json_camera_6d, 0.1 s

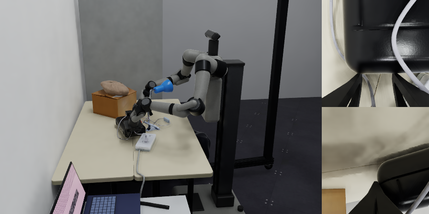R -196 70 2108, -52 85 4, 14 14 -98, 0. L -178 162 1851, -17 71 68, 93 -11 35, 40. Camera 828, 0 -94 -34
{"right": {"position": [-0.196, 0.070, 2.108], "rotation": [0.840, 0.508, 0.193, 0.143, 0.136, -0.980], "gripper": 0.000}, "left": {"position": [-0.178, 0.162, 1.851], "rotation": [-0.328, -0.696, 0.638, 0.928, -0.113, 0.354], "gripper": 0.040}}

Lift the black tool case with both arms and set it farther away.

{"right": {"position": [-0.190, 0.052, 2.070], "rotation": [0.838, 0.511, 0.193, 0.191, 0.057, -0.980], "gripper": 0.000}, "left": {"position": [-0.171, 0.129, 1.875], "rotation": [-0.278, -0.740, 0.613, 0.949, -0.115, 0.292], "gripper": 0.040}}
